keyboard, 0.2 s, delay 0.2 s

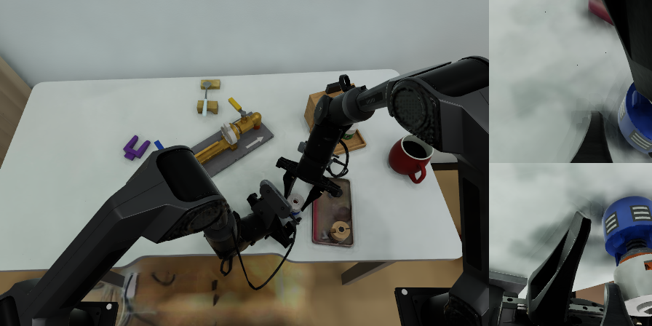R 97 658 263, -29 83 -47, 84 -1 -54, 40. L 82 711 256, 66 58 48, 59 -1 -81, 58. Camera 728, -3 87 48, 100 3 0

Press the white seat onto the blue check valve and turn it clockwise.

R> x40 L> a2
